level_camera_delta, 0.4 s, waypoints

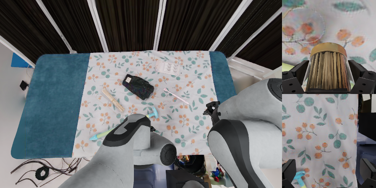R 283 567 86, -1 100 -5, 1 -5 -100, 85. L 9 791 66, -28 92 27, -69 0 -72, 53. Camera 859, 2 93 36, 100 -2 0

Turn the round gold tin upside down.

L502522502523500525460
